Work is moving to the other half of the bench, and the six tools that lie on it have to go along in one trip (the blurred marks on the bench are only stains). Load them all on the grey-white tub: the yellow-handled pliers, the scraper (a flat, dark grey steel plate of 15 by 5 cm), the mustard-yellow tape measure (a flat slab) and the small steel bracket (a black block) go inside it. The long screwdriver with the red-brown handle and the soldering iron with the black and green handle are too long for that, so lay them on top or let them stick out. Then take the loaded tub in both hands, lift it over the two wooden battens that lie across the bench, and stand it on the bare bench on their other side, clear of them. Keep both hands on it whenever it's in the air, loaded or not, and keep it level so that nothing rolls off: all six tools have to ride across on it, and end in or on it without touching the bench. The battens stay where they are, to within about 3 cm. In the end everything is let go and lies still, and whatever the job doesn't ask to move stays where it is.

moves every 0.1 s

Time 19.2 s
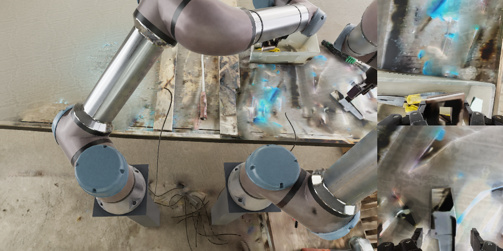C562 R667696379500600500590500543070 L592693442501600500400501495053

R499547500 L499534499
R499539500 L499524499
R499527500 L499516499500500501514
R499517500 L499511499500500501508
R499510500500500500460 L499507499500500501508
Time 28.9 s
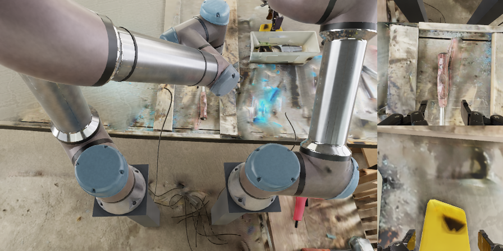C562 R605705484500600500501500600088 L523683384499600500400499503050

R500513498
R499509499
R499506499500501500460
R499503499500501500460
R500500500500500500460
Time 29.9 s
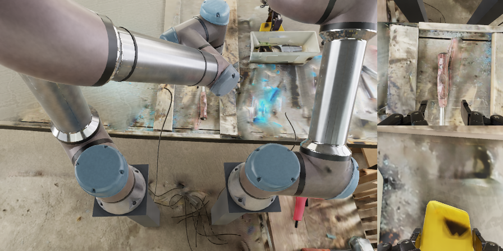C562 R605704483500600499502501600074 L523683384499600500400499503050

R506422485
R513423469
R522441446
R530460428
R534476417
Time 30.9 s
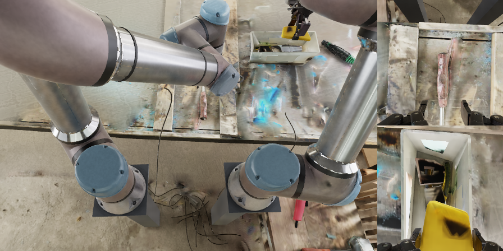C562 R618684451500600499502501600074 L523683384499600500400499503050

R506495485
R503496493
R502496497
R502496499
R501496500
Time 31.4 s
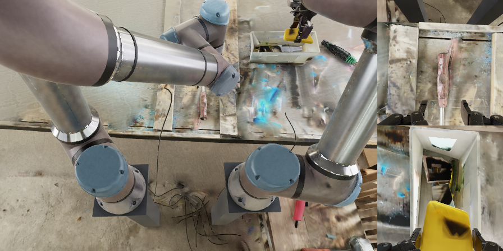C562 R619683448500600500502500600074 L523683384499600500400499503050

R501497500
R500498501
hold
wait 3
R500514500 L500512500
R501527500499498500490 L500525500
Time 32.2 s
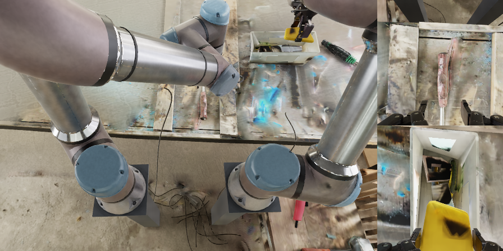C562 R619683448500600500502500600074 L523684384500600500400500503050

R501540500 L499543500
R501549498 L498557499
R501546498 L498558499
R501542498 L498555499
R501530498 L498546499
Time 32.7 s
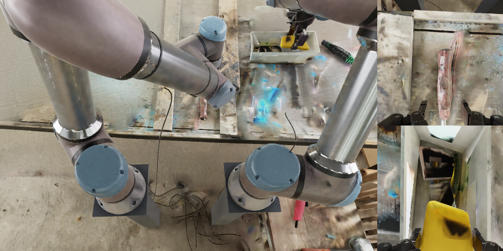C562 R619695448500600500500500600074 L523698384500600500400500503050

R501520498 L499538499
R501512498500500500514 L499527499
R501508499500500500508 L499517499
R500505499500500500508 L499510499500500500460
R500502499500500500508 L499505499500500500460
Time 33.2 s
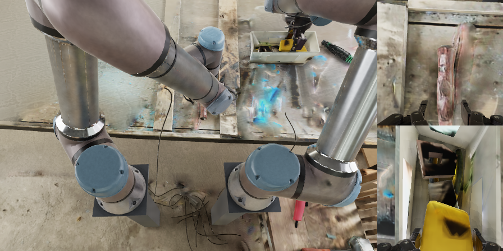C562 R619699448500600500500500600078 L523706384500600500400500503050

R500487499500500500507 L499502499500500500460
R500473499
R512453494500503500500 L499500499500500500464
R525435490500507500500 L499500500500500500475
R550441479500514500481 L499485500500500500475
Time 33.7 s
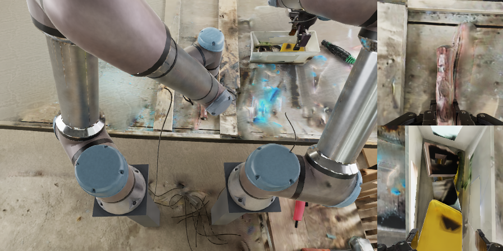C562 R622691446500600499502501600081 L523706384500600500400500503024

R570453470500520500481 L499471500500500500475
R586466463500524500481 L506448505500497500490
R596476458501527500490 L514429510500493500490
R601481456501529500493 L533430524500482500490
R603484454501529500500 L550436536500471500490
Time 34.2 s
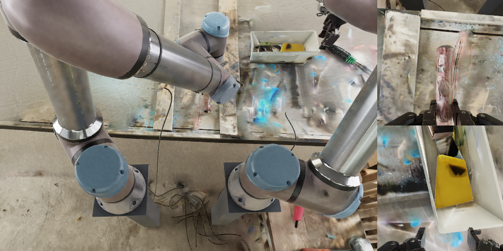C562 R647682435500600500526501597062 L526693386499600500400499497024

R604486454500530500500 L567454547500462500490
R604489453500530500500 L578470555500455499490
R604489453500530500500 L585483560500451500490
R604489453500530500500 L589491563500449500490
R602489454500529500500 L591496565500448500490
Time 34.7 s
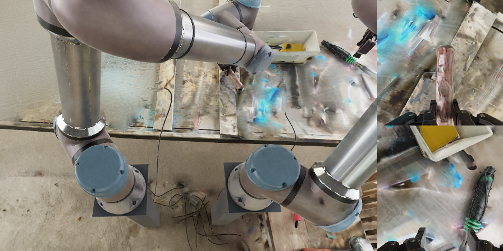C562 R678679421500600500554500584062 L549683402500600500412499453024

R599489455500528500500 L592498565500447500490
R584490462500524500500 L592499565500447500490
R569491468500520500500 L592499565500447500490
R546493479500513500500 L592499565500447500490
R528494487500508500500 L592499565500447500490
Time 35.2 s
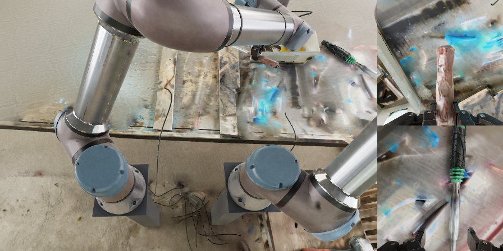C562 R701677410500600500572500569062 L577683421500600499450499413024

R515495493500504500500 L590499564500448500490
R507496497 L589499563500449500490
R503496498 L576500554500456500490
R501497500 L563500545500463500490
R500498500 L542500530500475500490
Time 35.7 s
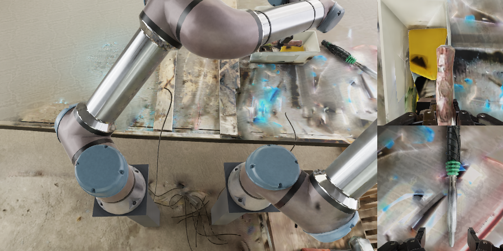C562 R704677409500600500574500567062 L602683438500600499496499400024

L526499518500484500490
L514499510500492500490
L507499505500496500490
L503499502
L501499501
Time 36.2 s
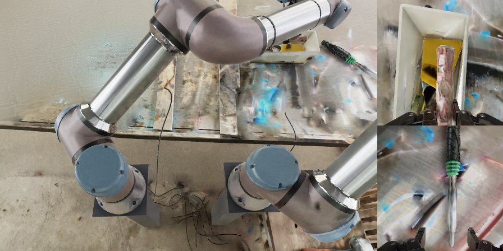C562 R704676409499600500574501567062 L607684442500600499507499400024

hold
hold
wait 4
L500508500500500505490
L502516501500500511490
L502524501499500512490
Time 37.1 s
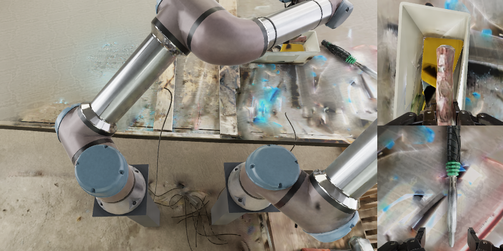C562 R704676409500600500574500567062 L607685442496600499507500400024

L503531501499499513490
L502530500499499509490
L501529500500499506490
L501521500500500503490
L500514500
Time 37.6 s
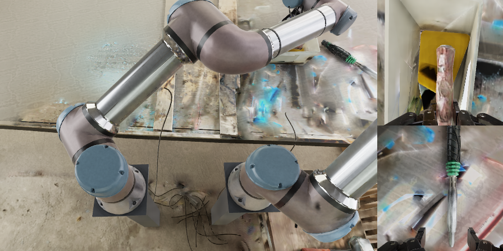C562 R704676409500600500574500567062 L608693442487599499507500400024

L501508500500500501514
L501504500500500500508
L500503500500500500508
L500502500500500500508
L501487500500500498500
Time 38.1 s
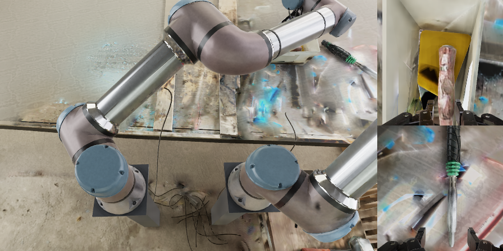C562 R704676409500600500574500567062 L608694442487599499507500400033

L500473500500500497500
R493499510 L494449501501506493500
R487498521 L487425502502512491500
R473498541 L469429505504526491495
R462498558 L453439507505539492495
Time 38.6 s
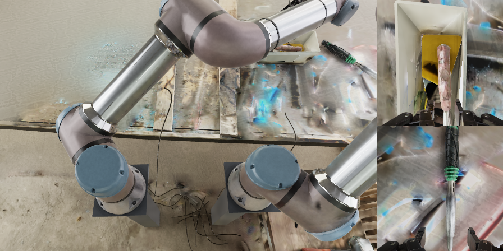C562 R701675413500600500574500567062 L605681442493600501497501400032

R456510566 L439454509507550493495
R453521570 L431466510508556494490
R459527560 L426473511508560494500
R467530549 L425477511508561493500
R477524533 L424479510507562492500
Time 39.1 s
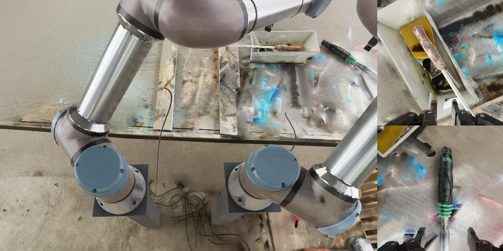C562 R690680432500600500574500567062 L585671446504600509444509418023

R486517520 L424480510507562492504
R492510511 L424480509506562491505
R496506506 L424481509505562490505
R498504503 L426481509503561490505
R499502502 L428481509502559490500
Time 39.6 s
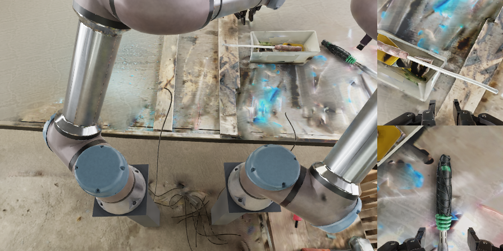C562 R687684436500600500574500567062 L563666449518598506407519469027

L439484507501550491500
L449486506501542493500
L465490503501528495500
L478492502500518497500
L488494501500509498500
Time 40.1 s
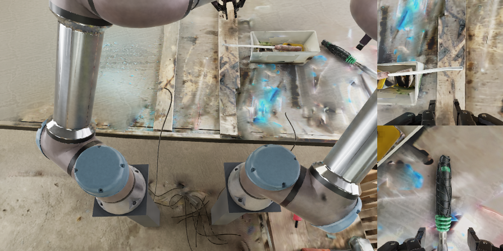C562 R687684436500600500574500567062 L549663451526597498404526507027

L494496500500504499500
L497495501
L499496500
L499496500
L500497500
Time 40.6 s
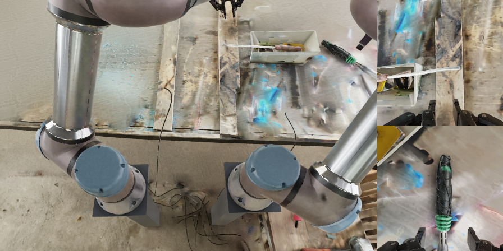C562 R687684436500600500574501567062 L548662451526596497404526510027

hold
hold
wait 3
R500511500
R500523499
R501541499
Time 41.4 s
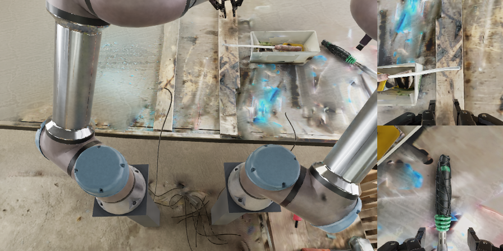C562 R687685436500600500574500567062 L548661451526596497404526509027

R501558498
R501560497
R500556498
R500548498
R499540498
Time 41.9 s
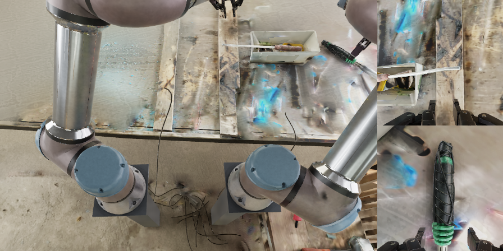C562 R687700436500600500574500567062 L548661451526596497404526509027

R499529498
R499520498
R499513498499500500460
R499508499499500500460
R500505499499500500460
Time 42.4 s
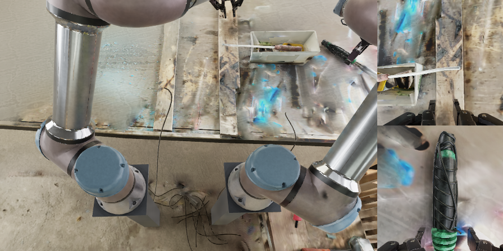C562 R687706435500600500574500567056 L548662451526596497404526509027

R500502500
R500500500500500500460
R499498501500500500464
R499484501500500500464
R499471501500500500464
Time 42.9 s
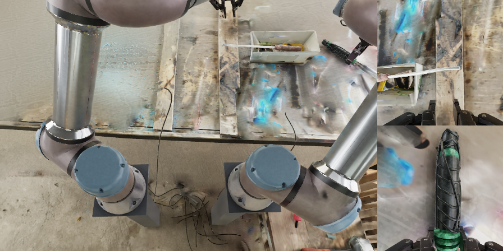C562 R687706435500600499574501567036 L548662451526596497404526509027

R499448501
R500426502
R489414506501495500490
R477410508501490500490
R454423515501480500490
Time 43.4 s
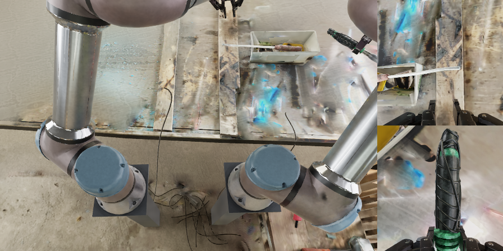C562 R685688436499600499572501570036 L548662451526596497404526509027

R435437520501472500490
R419457524501465500490
R408473526501460500490
R402483528501457500490
R398489529501456500490
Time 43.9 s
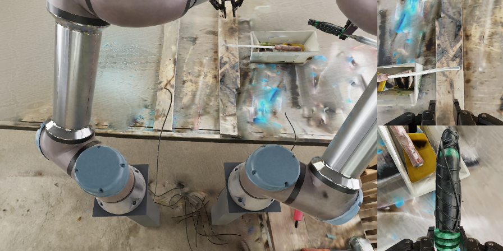C562 R661676443500600499543501590036 L548662451526596497404526509027

R399492529501456500490
R400493529501457500490
R415494525501463500490
R429494521501469500490
R451494514501479500490
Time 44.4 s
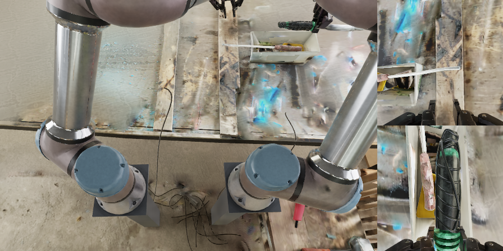C562 R634676451500600499503501600036 L548662451526596497404526509027

R470494509501487500490
R483494505501493500490
R492494503501497500490
R496494502
R498494501
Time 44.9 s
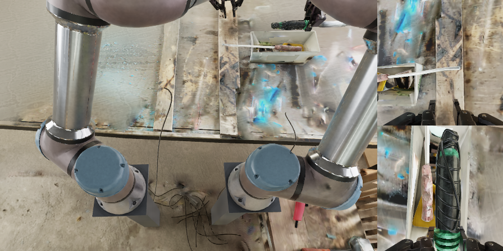C562 R629676453500600499495501600036 L548662451526596497404526509027

R499495501
R500496500
R500498500
hold
hold
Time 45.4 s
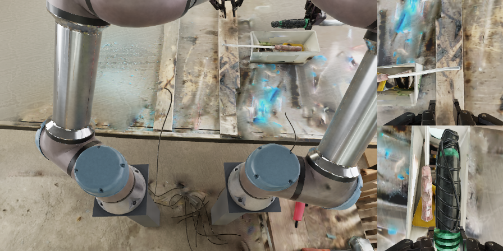C562 R628674453500600500495500600036 L548662451526596497404526509027

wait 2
R502514500500500496490
R504528501501500493490
R505540501501500490490
R505550501501500490490
R504547501500500492490
R503542500500500495490
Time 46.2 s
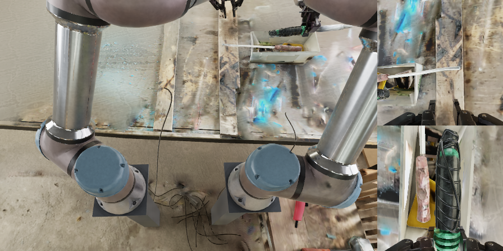C562 R630685454508600501495500600036 L548662451526596497404526509027

R501531500500500497490
R500521500
R500513500499500499514
R500507500499500499508
R500505500499500500508
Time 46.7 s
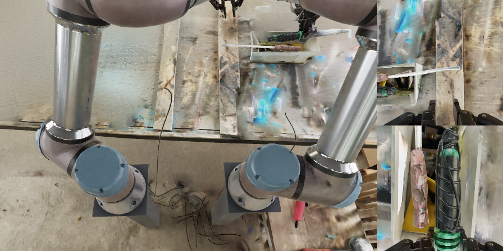C562 R630691454510599501495500600037 L548662451526596497404526509027

R500503500499500500508
R500488500500500502507 L514509502
R499473500500500503500 L528517505
R505455497503491506500 L553532508
R511439495506481509500 L572545511
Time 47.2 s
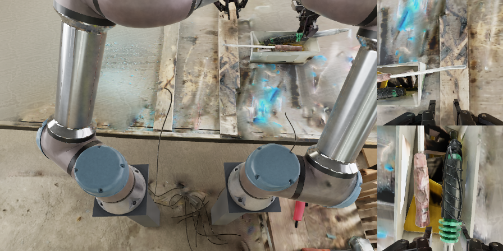C562 R630687453508600501493500600044 L554665452526596497404527509027

R519446492511468510484 L573546511
R526458489515458510484 L568543510
R531472487517451511484 L549532507
R533484485519446512490 L531521504
R534491484519444514500 L517513502
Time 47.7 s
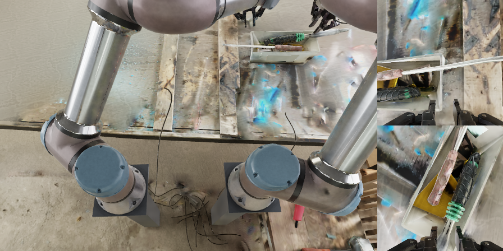C562 R637676450493599514453484587028 L572676455526596497404527509027

R535495483518443515500 L509507501
R535500483516443517500 L504504501
R535503482514443518500 L502503501
R534506482512445520500 L501502501
R533508482510447521500
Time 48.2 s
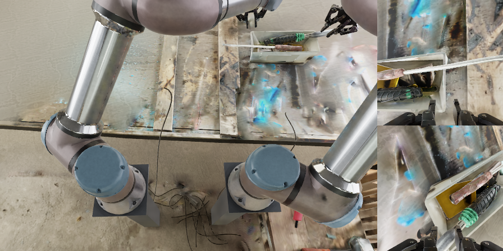C562 R647677445466592517418462543028 L573677455526596497404526509027

R528508484507455518500
R523507487505463515500
R516504491503475511500
R510502494502485507500
R506500496501492504500
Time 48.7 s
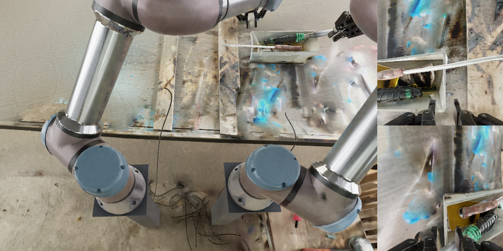C562 R654679442449586506415448511028 L573677455526596497404526509027

R503499498501496502500
R502499499
R501498499
hold
hold
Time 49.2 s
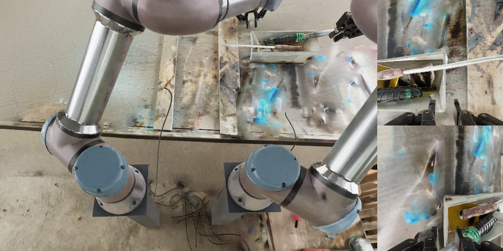C562 R654679441447585505416447508028 L573677455526596497404526509027

hold
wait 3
R493511501 L503512499
R486522501 L506525499
R479534502 L510539499
R473542503 L513552498
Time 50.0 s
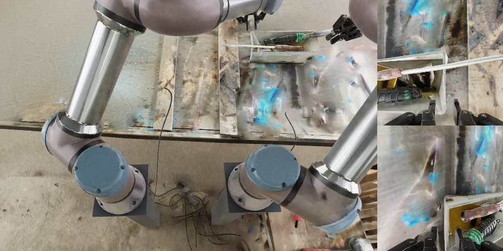C562 R652683441447585505416447508028 L574681455526596497404527509027

R474541503 L513551498
R476538502 L512547499
R479534502 L510541499
R481531501 L509536499
R486524501 L507527499
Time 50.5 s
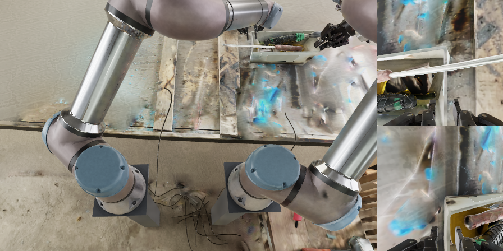C562 R645693442448585505415447508028 L577693455526596497404527509027

R491516500 L505519499
R494510500499500500472 L503512499500500500472
R497506500499500500472 L501507499500500500472
R498504500500500500472 L500504499500500500472
R499503500 L499501499
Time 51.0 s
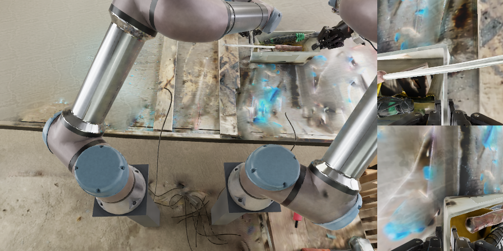C562 R643696442448585505415447508011 L578697454526596497404527509011

R500503500500500500485 L500499500500500500487
R500503499500500500495 L499498500500500500489
R500500498499500500495 L499498499500500500489
R500500498499500500495 L499498499499500500489
R500500498 L499498499
R501500498 L499498499
R501500498 L499498499
R501500498 L499498500
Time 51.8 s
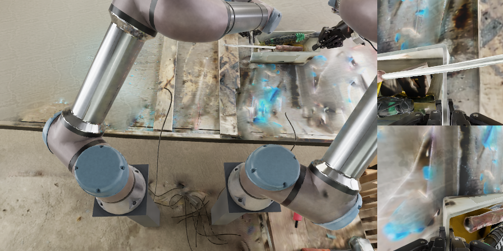C562 R643696442448585505415447508006 L578697454527596497404527509011

L499498500
L499498500
R500491499 L499489500
R500483499 L499481501
R497468499 L496466501
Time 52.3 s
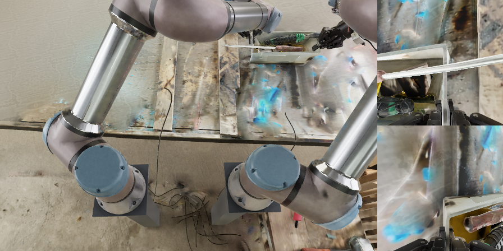C562 R643695442447585504416447509006 L578697454526596496404526509011

R494453500 L492451502
R472453501 L470451503
R450459500 L448458502
R428472499 L426470501
R412482499 L410481500
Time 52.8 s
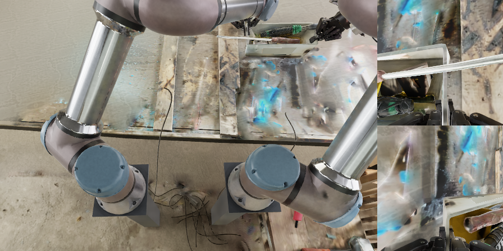C562 R633684442447585504416447509006 L568685454526596496404527509011

R403489499 L402488500
R399493498 L397492499
R397495498 L395494499
R395496498 L394495499
R395496498 L393495499
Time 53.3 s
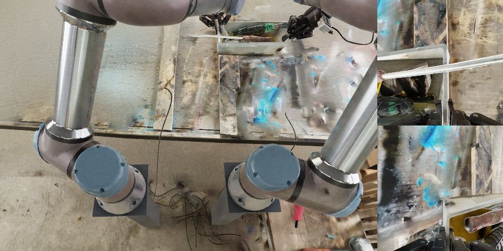C562 R602683442448585504415447509006 L537684454526596496404527509011

R395496498 L393495499
R395496498 L393495499
R395496498 L393496499
R394497498 L393496499
R394497497 L392496499
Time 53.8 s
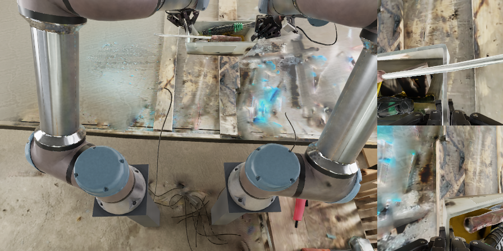C562 R570682442448585504415448509006 L506684454527596496404527509011

R394497497 L392496498
R394497497 L392496498
R394497498 L392496498
R394497498 L392496498
R394497498 L392496499
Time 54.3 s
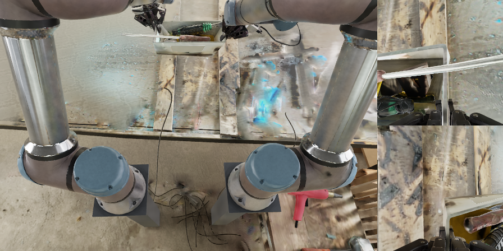C562 R538682442448585504415448509006 L474684454527596496404527509011

R394497498 L392497499
R394497498 L392497499
R394497499 L392497499
R394499498 L392498499
R394499498 L392498499
